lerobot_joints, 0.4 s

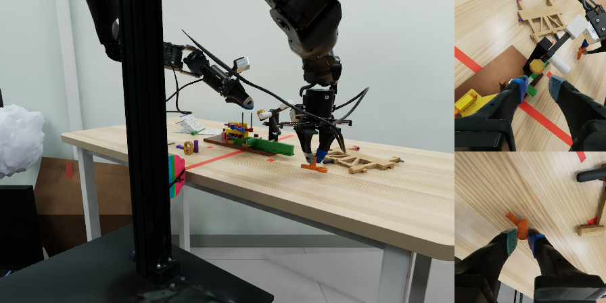R joints 26 44 -47 67 35 37 -58, 257 -263 34, 0 1 -100, 81 -59 -1, 12. L joints -34 -24 55 69 -56 -23 30, 342 -27 131, 30 -76 -58, -78 -54 31, 28. Camera -400 -547 230, 75 61 -25, 63 -77 0
{"right_j1.pos": 25.7, "right_j2.pos": 44.3, "right_j3.pos": -47.1, "right_j4.pos": 66.7, "right_j5.pos": 34.6, "right_j6.pos": 37.4, "right_j7.pos": -57.7, "right_grip.pos": 13, "left_j1.pos": -34.4, "left_j2.pos": -24.3, "left_j3.pos": 54.8, "left_j4.pos": 69.4, "left_j5.pos": -56.4, "left_j6.pos": -23.3, "left_j7.pos": 30.5, "left_grip.pos": 29}

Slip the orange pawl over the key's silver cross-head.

{"right_j1.pos": 25.9, "right_j2.pos": 44.3, "right_j3.pos": -47.3, "right_j4.pos": 66.7, "right_j5.pos": 34.4, "right_j6.pos": 37.2, "right_j7.pos": -58.3, "right_grip.pos": 0, "left_j1.pos": -34.4, "left_j2.pos": -24.3, "left_j3.pos": 54.8, "left_j4.pos": 69.4, "left_j5.pos": -56.4, "left_j6.pos": -23.3, "left_j7.pos": 30.5, "left_grip.pos": 28}
